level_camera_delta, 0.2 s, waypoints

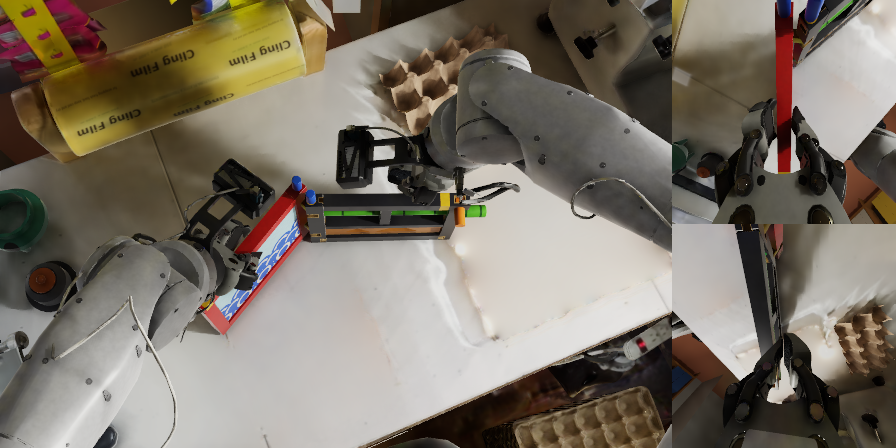R 91 907 343, -29 96 1, 4 0 100, 0. L -116 909 252, 30 86 41, 80 1 -60, 19. Camera 1063, 0 95 30, 100 0 0

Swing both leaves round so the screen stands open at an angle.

R500500500 L499500501500500500485
